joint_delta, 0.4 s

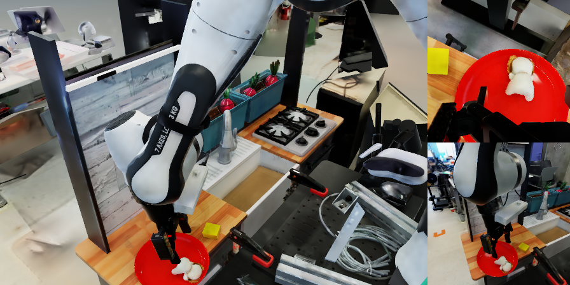R joints 23 44 1 -114 -3 140 -3, 459 195 91, -27 -14 -95, -49 87 1, 87. Camera 44 567 752, 54 -63 -56, -76 -65 0

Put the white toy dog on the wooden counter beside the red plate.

R501500501500490509516500
